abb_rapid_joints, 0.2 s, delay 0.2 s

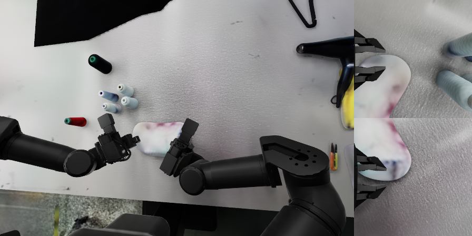R joints -62 -44 119 -133 -128 -40 -75, 236 -116 47, 14 -6 -99, -43 -90 -1, 33. L joints 99 140 47 -134 154 -43 58, 241 118 48, 4 1 -100, 46 -89 0, 33. Camera 296 -200 792, 7 16 -98, 1 -99 -16
T_ROB_R: MoveAbsJ [-62.3,-44.4,118.8,-132.6,-128.3,-39.7,-75.1], vmax, fine, tool0;
T_ROB_R: g_MoveTo 32.5;
T_ROB_L: MoveAbsJ [98.9,140.2,47.3,-134.2,154.1,-43.4,58.2], vmax, fine, tool0;
T_ROB_L: g_MoveTo 33.1;

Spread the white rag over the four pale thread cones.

T_ROB_R: MoveAbsJ [-61.0,-42.6,120.3,-128.8,-128.9,-40.2,-71.5], vmax, fine, tool0;
T_ROB_R: g_MoveTo 0.0;
T_ROB_L: MoveAbsJ [101.7,141.2,46.4,-130.4,153.5,-42.8,55.6], vmax, fine, tool0;
T_ROB_L: g_MoveTo 0.0;
